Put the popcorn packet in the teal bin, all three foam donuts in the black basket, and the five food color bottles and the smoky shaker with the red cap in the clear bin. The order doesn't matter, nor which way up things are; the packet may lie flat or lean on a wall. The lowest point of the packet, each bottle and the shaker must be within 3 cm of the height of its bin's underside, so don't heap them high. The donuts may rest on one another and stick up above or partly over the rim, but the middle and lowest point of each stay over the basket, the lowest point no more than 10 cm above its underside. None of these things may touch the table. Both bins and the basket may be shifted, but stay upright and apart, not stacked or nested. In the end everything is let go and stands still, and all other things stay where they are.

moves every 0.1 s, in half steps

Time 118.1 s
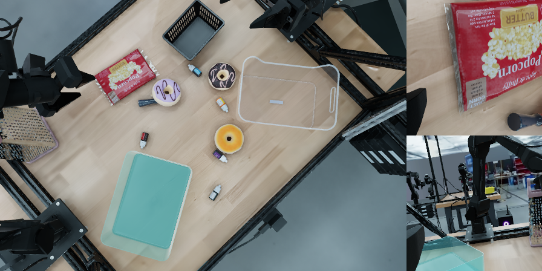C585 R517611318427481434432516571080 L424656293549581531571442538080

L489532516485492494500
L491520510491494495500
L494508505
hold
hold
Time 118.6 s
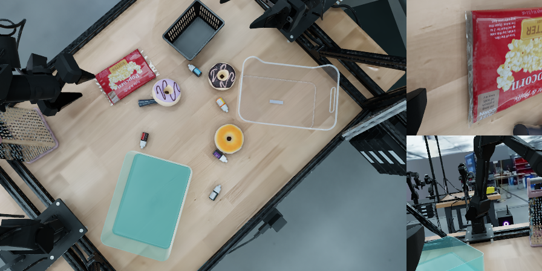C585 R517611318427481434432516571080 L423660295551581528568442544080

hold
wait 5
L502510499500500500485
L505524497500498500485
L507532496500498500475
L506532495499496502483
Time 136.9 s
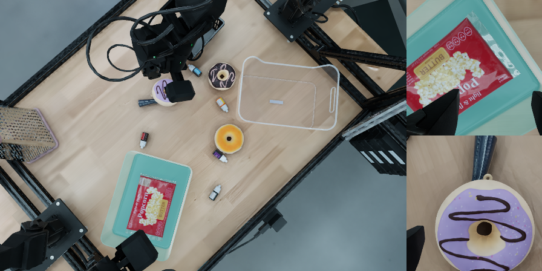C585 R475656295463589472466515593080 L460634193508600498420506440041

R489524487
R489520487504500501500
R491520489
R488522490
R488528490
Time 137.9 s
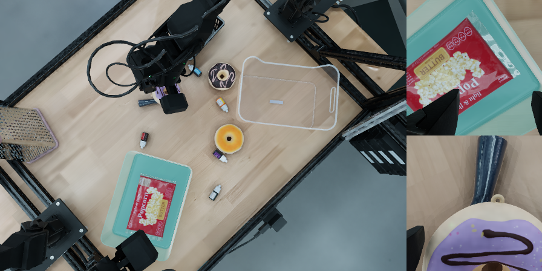C585 R470666291463589474466513593076 L460634193508600498420506440041

R498504499500500500460
R498502499500500500460
R499502498498500499460
R501500498500500500460
R500498500500500500460
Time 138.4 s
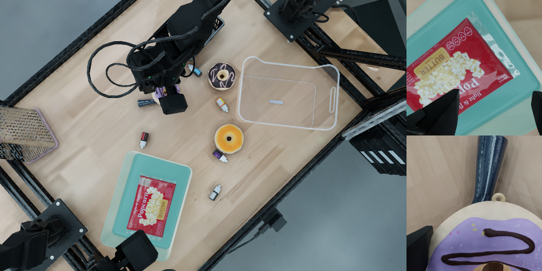C585 R470667291463589474466513593070 L461634193508600498420506440041

R500486500
R500474500
R500468500
R499470502501506498490
R500472506501512496490
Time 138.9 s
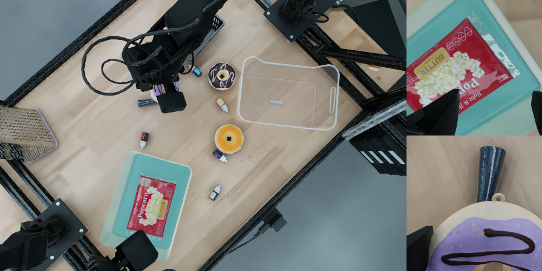C585 R470661291463589475468513594069 L461634193508600498420506440041

R502470507500514494490
R502472507500512494490
R502474509502512494490
R503474511502512494490
R504470509501512496490
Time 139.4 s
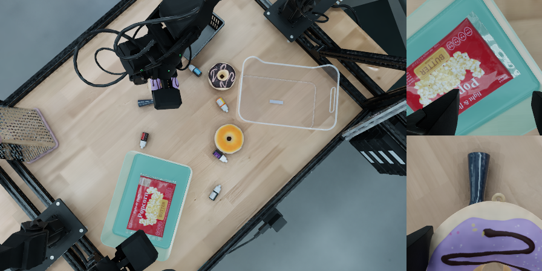C585 R470654293465591480479514597069 L461634193508600498420506440041

R504468509499514496490
R503480505501510496490
R505482506501508496490
R506478508501510496490
R507472510501512496490
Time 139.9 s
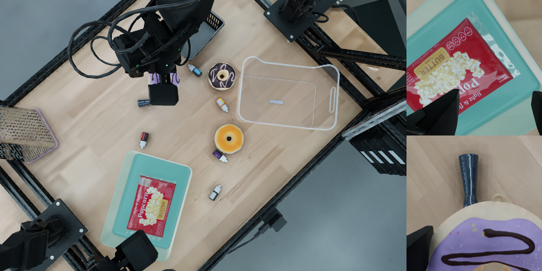C585 R471648295466593484489513599069 L461634193508600498420506440041

R507472512501512496490
R506478508501508496490
R503490505
hold
hold
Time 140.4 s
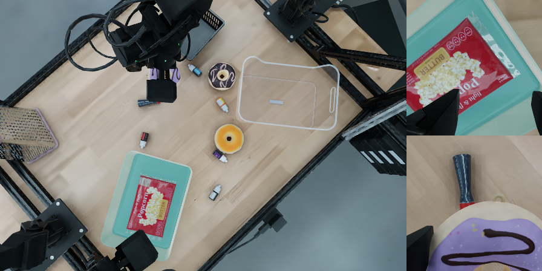C585 R472644297467593486494512599069 L461634193508600498420506440041

hold
R504506522501510498490
R516520575503534490490
R538536636506560479490
R559548671510578474490
R579548673512582474490
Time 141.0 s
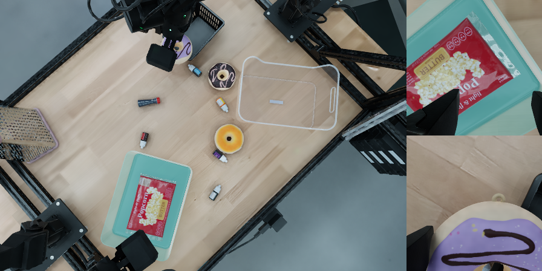C585 R481651324478597504537505593069 L461634193508600498420506440041

R582540642510572480490
R560524588508548488490
R525510534504520495490
R504500507
hold
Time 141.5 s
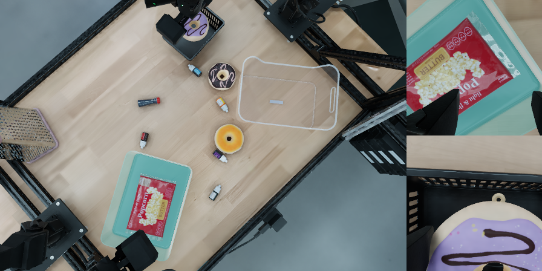C585 R491655340488598514562497579069 L461634193508600498420506440041

hold
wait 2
R501512498
R500524500
R502524501
R500524500
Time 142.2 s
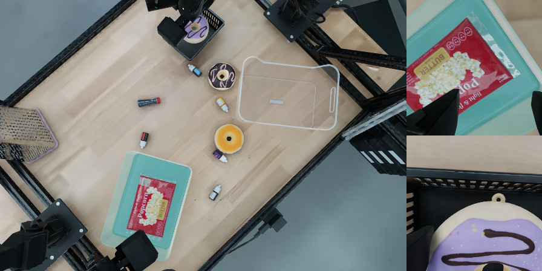C585 R491659340487598513562497579069 L461634193508600498420506440041

R500528500
R501532498
R500522500
R500520500
R502524501
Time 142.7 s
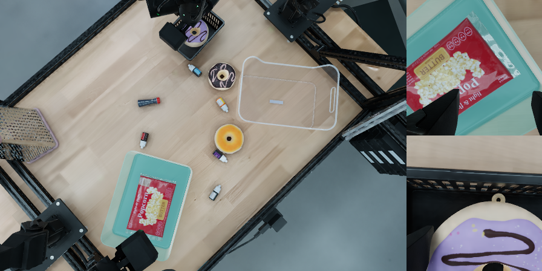C585 R491665340487598513562497579069 L461634193508600498420506440041

R502526501
R502522501
R500516500
R502510501
R501508498
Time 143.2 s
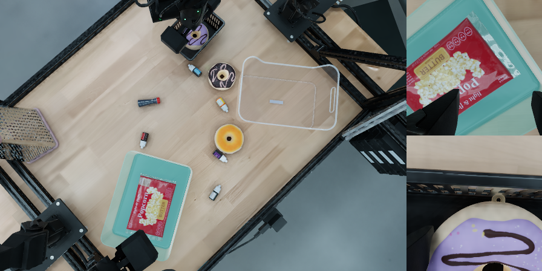C585 R491669340487598513562497579069 L461634193508600498420506440041

R501504498500500500514
R502500501500500500512
R500498500500500500510
R502498501
R500484500
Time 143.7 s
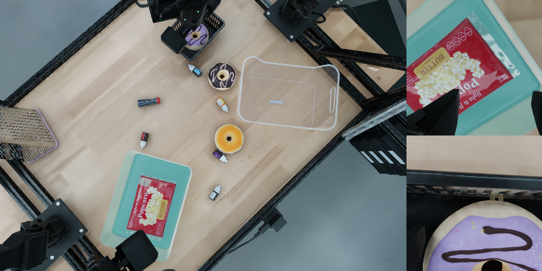C585 R491668340488598513562497579079 L461634193508600498420506440041

R500474500
R498470499
R500470500
R498474499
R500486500
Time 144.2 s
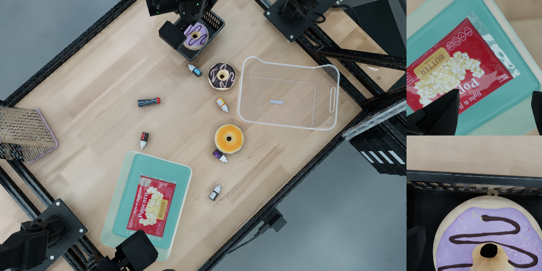C585 R491662340488598513562497579079 L461634193508600498420506440041

hold
hold
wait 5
R508482473497492497500
R528450425493478490500
R534438410491476489500
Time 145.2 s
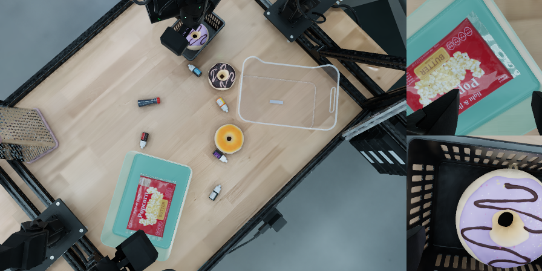C585 R494656331490599510554497584079 L461634193508600498420506440041

R523464448495488494500
R505492489
hold
hold
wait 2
R516502473497492495500
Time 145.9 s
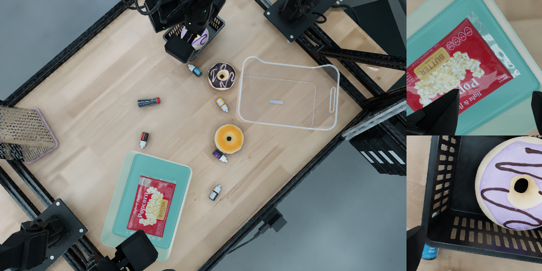C585 R496653326492599508551497586079 L461634193508600498420506440041

R556504414491474487500
R591504372490462478500
R587504394493468481500
R545500453496484491500
R510500495
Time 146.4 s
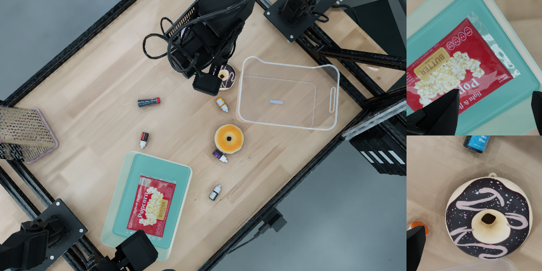C585 R510654307502600502532497595079 L461634193508600498420506440041

hold
hold
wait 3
R501512498
R500524500
R500528500
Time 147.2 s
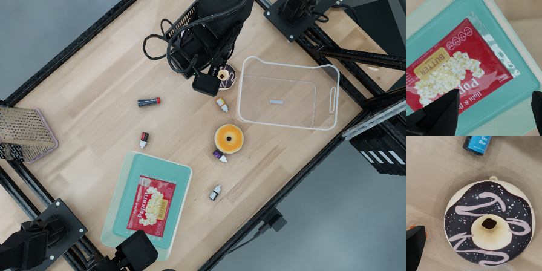C585 R510657307502600502532497595079 L461634193508600498420506440041

R499530502
R500530500
R499530502
R502530501
R499528502
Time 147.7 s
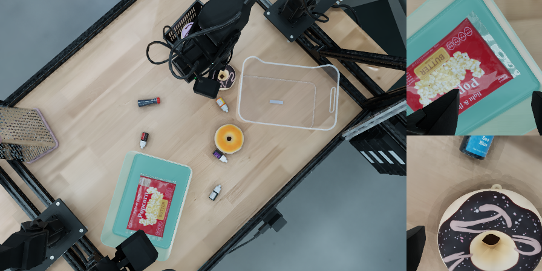C585 R511664307502600502532497595079 L461634193508600498420506440041

R499524502
R501522502
R502520501
R500518500
R500516500
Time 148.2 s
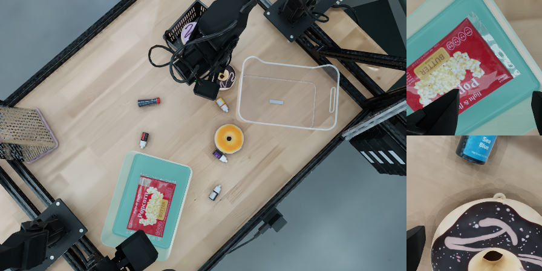C585 R511668307502600502532497595079 L461634193508600498420506440041

R500512500
R500510500
R499508502
R499506502502500501460
R502504501502500501460
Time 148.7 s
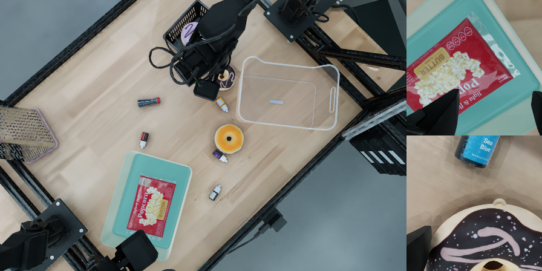C585 R510670307502600502532497595071 L461634193508600498420506440041

R501504502501502498460
R500504500500500500460
R500502500500500500460
R501498502500500500460
R502486501
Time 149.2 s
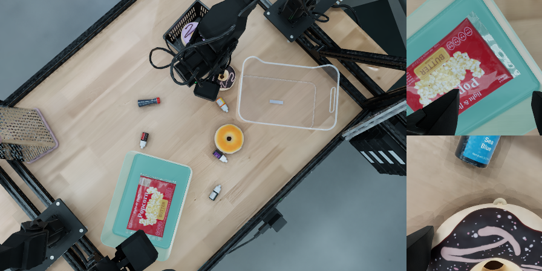C585 R510670307502600502532497595069 L461634193508600498420506440041

R501476502
R498470499
R500482500
R500494500
hold
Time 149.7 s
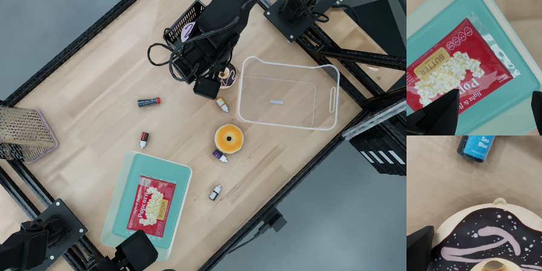C585 R511666307502600502532497595068 L461634193508600498420506440041

hold
R490490507
R470464525501504498490
R447432547500508500490
R442414562500510500490
R450416565499508502490
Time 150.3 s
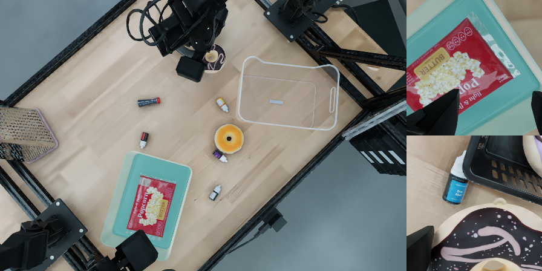C585 R501653317503600502538497593068 L461634193508600498420506440041

R472442548
R488476521
R497496503
hold
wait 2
R488508521500504500490
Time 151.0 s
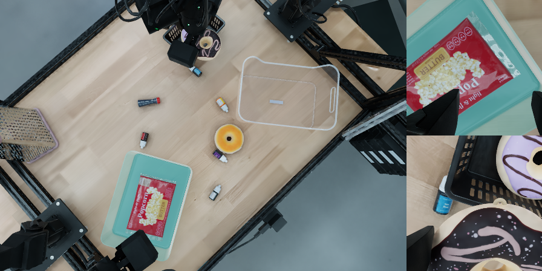C585 R498648321503600501539498592068 L461634193508600498420506440041

R464526569502508499490
R450538608502512501490
R462534595500508500490
R484518547
R497504510
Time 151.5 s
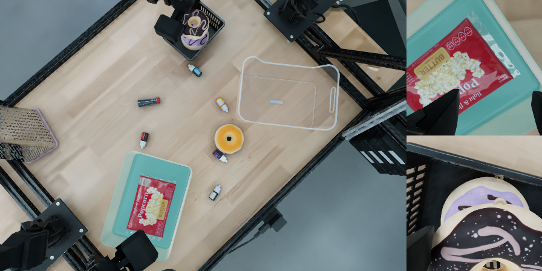C585 R490654339503600501544497590068 L461634193508600498420506440041

hold
hold
hold
R500512500
R500524500
R500524500
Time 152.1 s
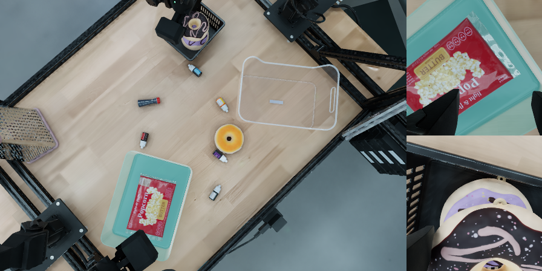C585 R490656338503600501544497590068 L461634193508600498420506440041

R500524500
R498528499
R502522501
R500512500
R500504500500500500514
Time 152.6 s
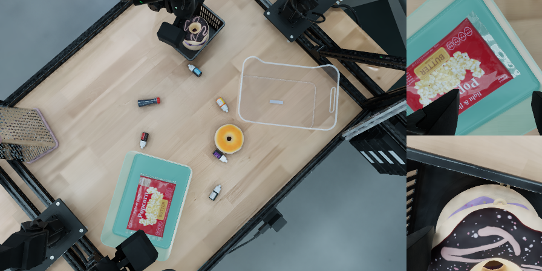C585 R490661338503600501544497590068 L461634193508600498420506440041

R500500500500500500512
R500496500500500500511
R498496499
R498484499
R500474500
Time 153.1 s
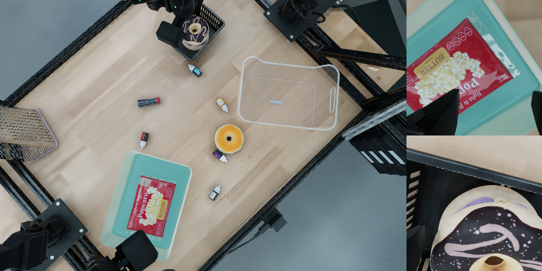C585 R490659338503600501544497590079 L461634193508600498420506440041

R498468499
R500470500
R498474499
R500476500
R500474500
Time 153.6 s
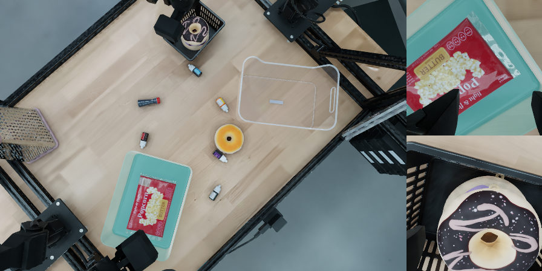C585 R490652338503600501544497590079 L461634193508600498420506440041

R500468500
R498468499
R500480500
R500492500
hold
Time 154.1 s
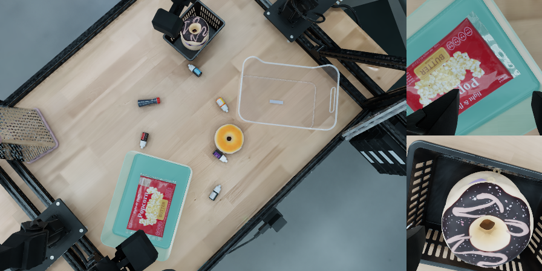C585 R490648338503600501544497590079 L461634193508600498420506440041

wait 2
R496500491500496500500
R490500462500486500500
R485502421500472500500
R485504379500460500500
R497508345500450500500
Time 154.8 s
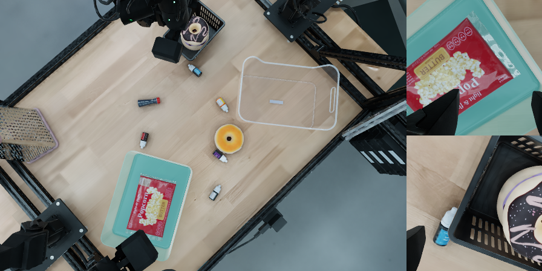C585 R487648320503600502524497597079 L461634193508600498420506440041

R516514321500444500500
R539518307500440500500
R562522306500438500500
R586524317500440500500
R599526337500446500500
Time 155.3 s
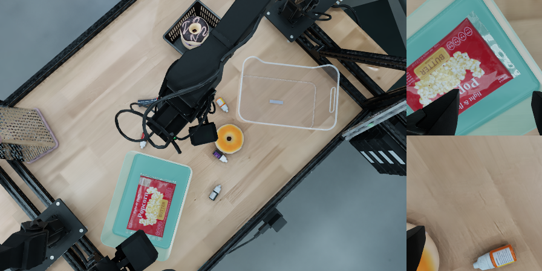C585 R502654274502600503473498596079 L461634193508600498420506440041

R599524366500454500500
R582518405500466500500
R551512446499480502500
R523506479500492500500
R504502495
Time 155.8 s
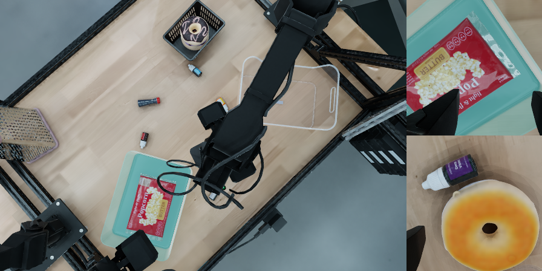C585 R516658257502600503453498588079 L461634193508600498420506440041

hold
hold
hold
hold
R499512502
R504524499
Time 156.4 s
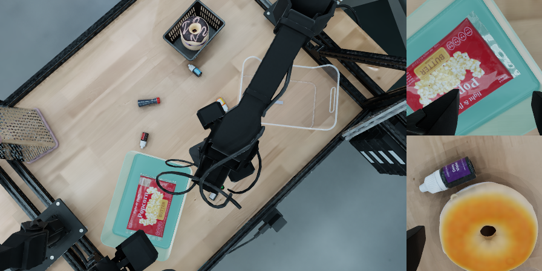C585 R516659257502600503453498588079 L461634193508600498420506440041

R506532500
R504522499
R502520501
R500522500
R500526500
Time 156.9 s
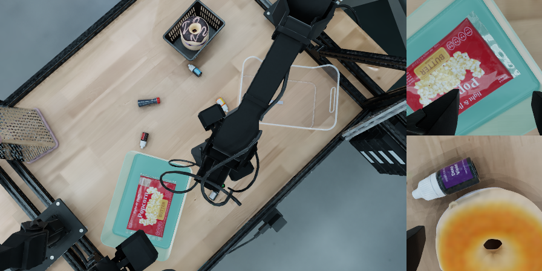C585 R516665257502600503453498588079 L461634193508600498420506440041

R499524502
R499520502
R502518501
R502516499
R502512501
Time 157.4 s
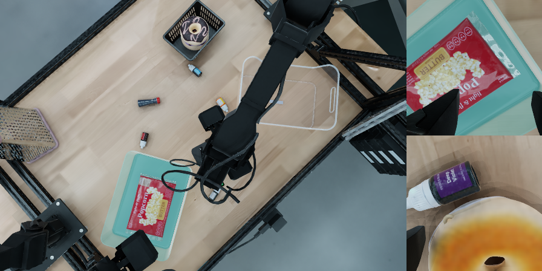C585 R516669257502600503453498588079 L461634193508600498420506440041

R501510502
R500508500
R498506499499500502460
R500504500499500502460
R502502501500500500460
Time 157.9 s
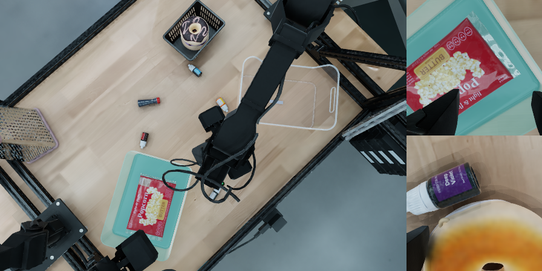C585 R516670257501600503453498588074 L461634193508600498420506440041

R499504502502500501460
R500502500502500501460
R502498501500500500460
R499486502
R499476504
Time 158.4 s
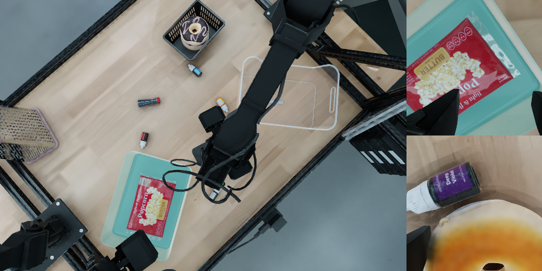C585 R517669257501600503453498588072 L461634193508600498420506440041

R501468498
R501480498
R500494500
hold
hold
R491496508501502498490
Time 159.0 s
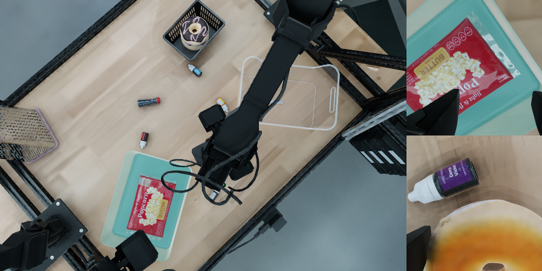C585 R516666257501600503453497588072 L461634193508600498420506440041

R465486536501508498490
R431474574500518500490
R406460610499526502490
R396456643500532500490
R405452668500536500490
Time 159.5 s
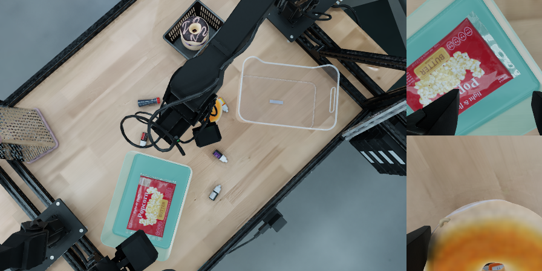C585 R497658282502600503472498596072 L461634193508600498420506440041

R423452688500538500490
R446456693500538500490
R470464683500536500490
R492468664500534500490
R508476638500528500490
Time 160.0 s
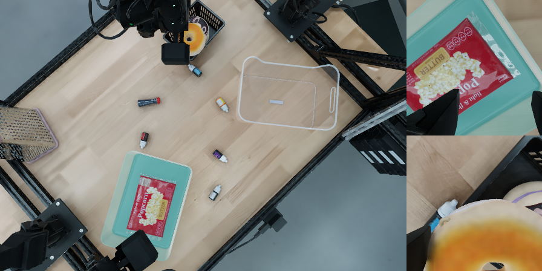C585 R487647326503600502503498600072 L461634193508600498420506440041

R515482600500522500490
R512492560500512500490
R504498522
hold
hold
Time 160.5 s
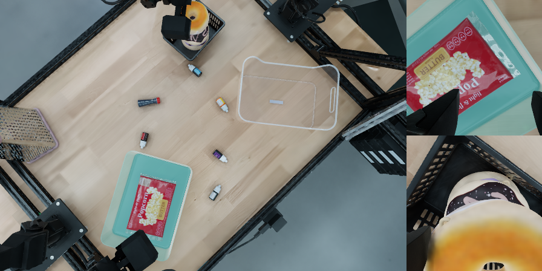C585 R489646337503600502511498599072 L461634193508600498420506440041

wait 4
R502512501
R499522502
R504524501
R500526500
R500528500
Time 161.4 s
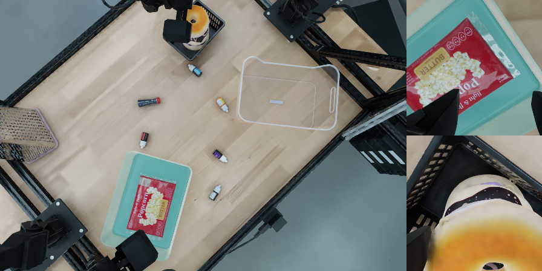C585 R489651337503600501511498599072 L461634193508600498420506440041

R499522502
R501514502
R502504501500500500514
R500500500500500500508
R500496500500500500507
